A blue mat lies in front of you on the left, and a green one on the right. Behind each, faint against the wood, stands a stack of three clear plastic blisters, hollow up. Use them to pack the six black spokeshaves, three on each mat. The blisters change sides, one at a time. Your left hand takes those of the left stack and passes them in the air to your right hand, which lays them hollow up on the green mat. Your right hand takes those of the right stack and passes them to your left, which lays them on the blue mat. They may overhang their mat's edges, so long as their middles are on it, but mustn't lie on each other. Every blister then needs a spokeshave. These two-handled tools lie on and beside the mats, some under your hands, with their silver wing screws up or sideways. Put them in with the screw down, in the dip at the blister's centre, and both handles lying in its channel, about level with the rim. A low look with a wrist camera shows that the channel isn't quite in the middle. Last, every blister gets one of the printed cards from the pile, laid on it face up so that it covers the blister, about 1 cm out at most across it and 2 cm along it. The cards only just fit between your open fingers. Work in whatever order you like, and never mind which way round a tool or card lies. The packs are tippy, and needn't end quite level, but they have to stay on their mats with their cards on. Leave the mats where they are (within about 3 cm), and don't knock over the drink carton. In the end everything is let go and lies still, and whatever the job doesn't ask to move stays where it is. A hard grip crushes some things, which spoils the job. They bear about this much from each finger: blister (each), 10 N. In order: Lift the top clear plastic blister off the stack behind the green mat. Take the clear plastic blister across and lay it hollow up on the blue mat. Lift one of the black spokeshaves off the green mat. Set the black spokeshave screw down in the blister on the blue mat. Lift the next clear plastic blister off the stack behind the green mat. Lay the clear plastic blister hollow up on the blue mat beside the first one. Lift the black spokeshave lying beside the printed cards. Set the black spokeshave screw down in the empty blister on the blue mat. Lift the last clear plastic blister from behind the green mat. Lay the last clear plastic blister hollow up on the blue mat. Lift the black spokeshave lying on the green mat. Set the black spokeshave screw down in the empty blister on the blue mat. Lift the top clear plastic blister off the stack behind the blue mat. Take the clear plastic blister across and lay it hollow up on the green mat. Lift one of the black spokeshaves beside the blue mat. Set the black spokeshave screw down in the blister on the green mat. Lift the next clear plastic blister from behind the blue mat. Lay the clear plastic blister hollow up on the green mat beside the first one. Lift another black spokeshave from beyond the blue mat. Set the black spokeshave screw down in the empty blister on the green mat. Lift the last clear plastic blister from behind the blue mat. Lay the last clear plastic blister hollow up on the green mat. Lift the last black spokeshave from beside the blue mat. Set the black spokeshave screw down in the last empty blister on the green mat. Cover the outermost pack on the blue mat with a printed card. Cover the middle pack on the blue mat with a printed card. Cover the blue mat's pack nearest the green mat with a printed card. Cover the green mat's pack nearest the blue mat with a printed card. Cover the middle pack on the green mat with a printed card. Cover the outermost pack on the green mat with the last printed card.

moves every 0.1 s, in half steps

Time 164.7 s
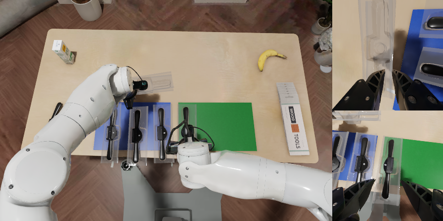C573 R518694281500593535599496510063e588606238 L462702334503597525514524404015e437604251

R505460514502468504500 L500496500
R505464516502464504500 L500492500
R507464518504464504500 L500482500
R507466516504464502500 L498472500
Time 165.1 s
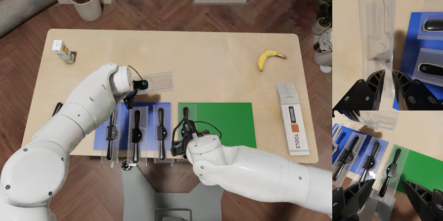C573 R518686283487593535593499537063e595601234 L463700334503597524514524404015e436603251

R507466516502464502500 L498458500
R507468516502464504500 L500450498
R509466517502466504500 L507452490500502498500
R507466518502466502500 L513460479500502494500
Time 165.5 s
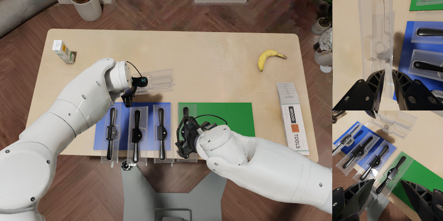C573 R519680285475592530578501562063e599597231 L464692332505597524514523404015e433597250

R505464520504466504500 L520472467501502492500
R505464520504466504500 L528480460501504490500
R507466518502466502500 L533486454501506490500
R507466518502464504500 L533488454501504490500
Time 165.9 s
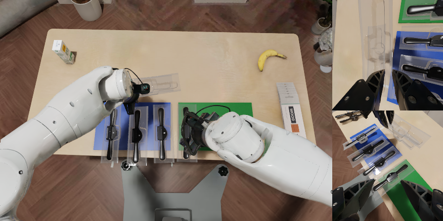C573 R519673287465591523558501581063e601594229 L469688324511596525513523404015e425593246

R507464520502464504500e494450498 L533488452501504490500e459502479
R509466519502466502500e486442501 L533488452501504490500e459506479
R509462521506464500500 L535490452499504488500
R505464520504464502500 L533490452499504488500
